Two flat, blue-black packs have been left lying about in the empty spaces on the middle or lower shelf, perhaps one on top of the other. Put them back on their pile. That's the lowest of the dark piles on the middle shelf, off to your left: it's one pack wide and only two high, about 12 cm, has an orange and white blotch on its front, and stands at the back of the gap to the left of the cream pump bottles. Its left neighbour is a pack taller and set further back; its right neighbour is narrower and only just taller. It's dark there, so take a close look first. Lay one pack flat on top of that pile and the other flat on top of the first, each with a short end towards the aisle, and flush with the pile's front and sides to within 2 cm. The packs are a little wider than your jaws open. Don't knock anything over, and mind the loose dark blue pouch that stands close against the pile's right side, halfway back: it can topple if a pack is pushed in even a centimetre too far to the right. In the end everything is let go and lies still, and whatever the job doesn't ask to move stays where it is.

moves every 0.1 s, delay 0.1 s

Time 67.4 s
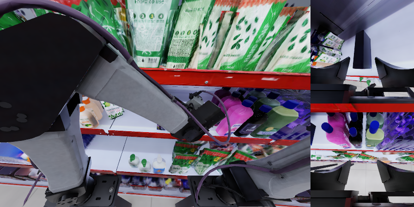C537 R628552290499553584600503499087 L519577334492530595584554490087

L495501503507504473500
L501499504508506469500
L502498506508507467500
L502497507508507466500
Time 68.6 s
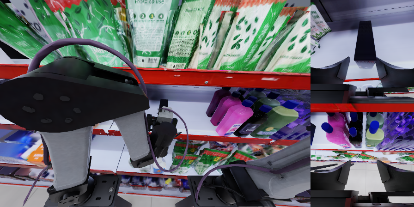C537 R628552290499553584600503499087 L508592334511516598599507488087

L509510504501504493485
L508509503501504495485
L508505503501504496490
L508505503500504497500
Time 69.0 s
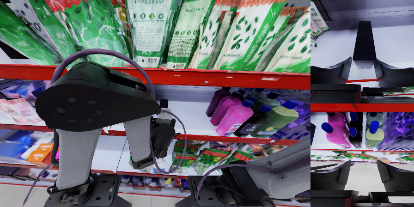C537 R628552290499553584600503499087 L508593334512513598599503488072

L507506502500504498500
L507507502499504499500
L507507502499504499460
L507507502499504499460
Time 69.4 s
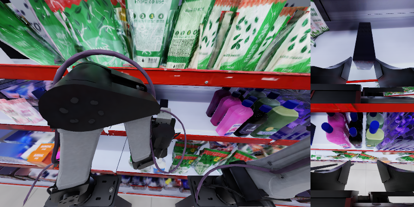C537 R628552290499553584600503499087 L509593334512513598599502488065

L506508502499503499460
L505508502499503499460
L505508502499503499460
L505508502499503499460
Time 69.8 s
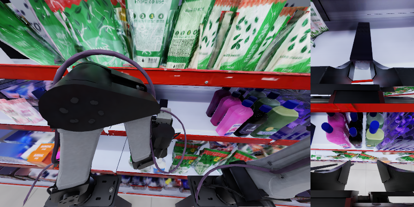C537 R628552290499553584600503499087 L509593334513513598599501487045

L505502502499503499490
L505496502499503499490
L505482502499503500490
L505468502
L505470502500503499490
L505478503501502496490
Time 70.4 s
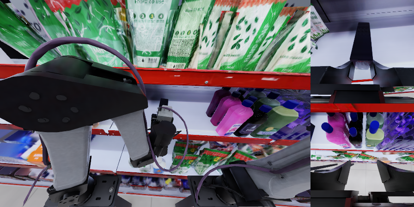C537 R628552290499553584600503499087 L509589334513515598599504486045

L505490503501502496490
L505493503501501497490
L506490503502501495490
L507488504502501494490
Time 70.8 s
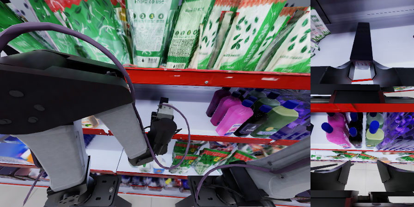C537 R628552290499553584600503499087 L509588334514516598599506485045

L507487504502501493490
L507487504503501493490
L508486504503501492490
L508485504503501491490
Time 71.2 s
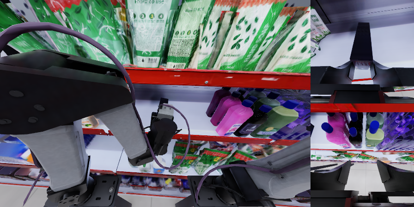C537 R628552290499553584600503499087 L508589334513517598599508485045

L508485504503501491490
L508485504503501491490
L508485504503501491490
L508485504503501491490
L507485504503501492490
L507485504503500492490
L506486503503500493490
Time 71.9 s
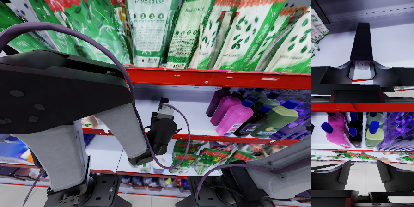C537 R628552290499553584600503499087 L509588334515517597598507484045

L506487503503500493490
L506488503503500493490
L505488503503500494490
L505489503502500495490
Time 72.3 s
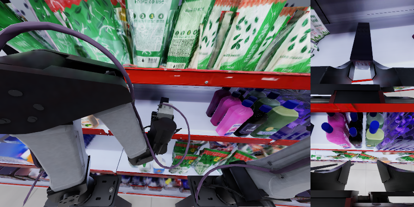C537 R628552290499553584600503499087 L509587334515516598599506484045

L505490502502500495490
L505491502502500495490
L505491502502500495490
L505491502502500495490
L493475493502499492490
L481459483501499489490
L470453475499499487490
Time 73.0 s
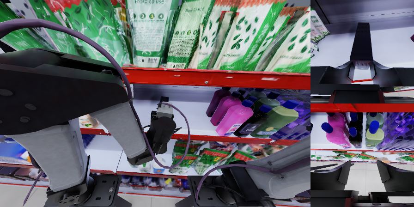C537 R628552290499553584600503499087 L508584333515515598599502484045

L467461471497499487490
L468478472494500490490
L468491474491501494490
L468495479490503493490
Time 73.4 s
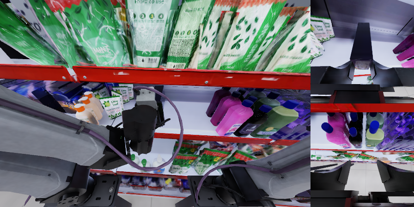C537 R628552290499553584600503499087 L499564326519509598596479483045

L470494481490505490490
L473497485489509488490
L478501488489512487490
L479501492490512486490
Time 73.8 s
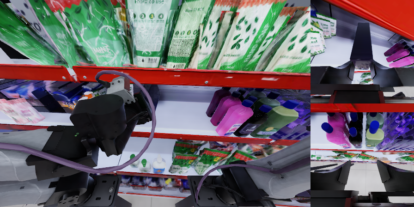C537 R628552290499553584600503499087 L488554322523508597589459482045

L482499494492513485490
L481495495494513483490
L481490496497513481490
L485489494498515482490
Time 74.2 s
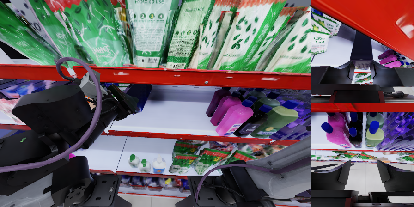C537 R628552290499553584600503499087 L474549323526504597579442481045

L493489491499517482490
L501493487497520484490
L506492484497522484490
L506493482496521484490
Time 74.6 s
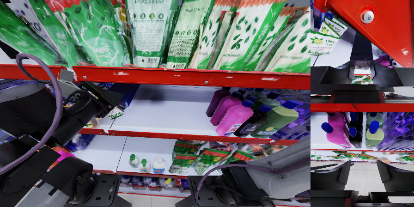C537 R628552290499553584600503499087 L462547324525500597569430483045

L506493480496521483490
L506493478495520483490
L506494477495519483490
L503496477494518482490
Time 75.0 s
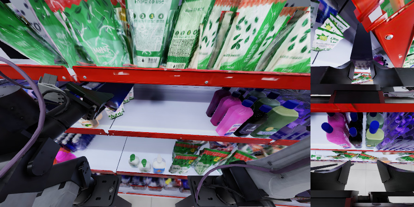C537 R628552290499553584600503499087 L454547321527501596557419485045

L499497478493516482490
L490497482494511484490
L483497486495508485490
L481496489497505488490
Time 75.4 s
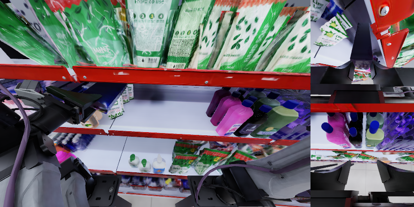C537 R628552290499553584600503499087 L445546317525501597545411489045

L478497492498503490490
L474498495498501490490
L468500497498499490490
L475500498498499491490
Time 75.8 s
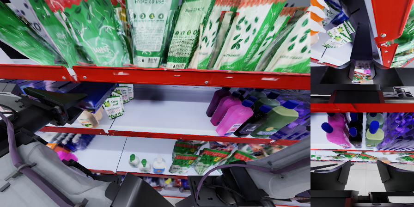C537 R628552290499553584600503499087 L434545316520501598539408493045

L473500499499499491490
L471499500500500491490
L464499501500499490490
L460501502500499488490
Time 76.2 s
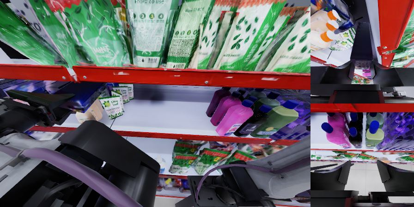C537 R628552290499553584600503499087 L423546316514501599533406496045

L460501503500500489490
L466499504500501491490
L464495506500502492490
L462492508500502494490
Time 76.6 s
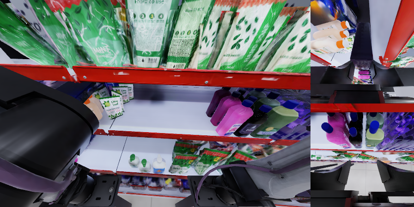C537 R628552290499553584600503499087 L410550318511500599520402498045

L457494509500502492490
L456498510500502490490
L456500512500501489490
L455499513500501490490
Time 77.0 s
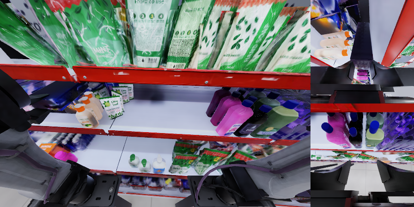C537 R628552290499553584600503499087 L397550320511499599515401498045

L466497510500501492490
L465500511499501492490
L463503513499502491490
L457507515499502489490
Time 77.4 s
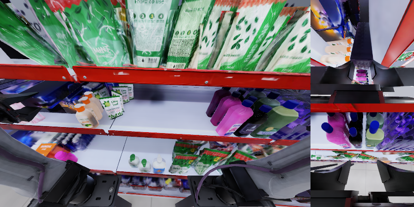C537 R628552290499553584600503499087 L385549323511499599513401497045

L465509513499501488490
L471509512499501489490
L475507511499501490490
L474507511500501491490
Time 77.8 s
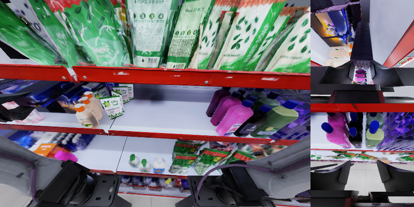C537 R628552290499553584600503499087 L375550326512498599508400497045

L477508510500500491490
L481509509499500491490
L483506509499500492490
L484505509499500492490
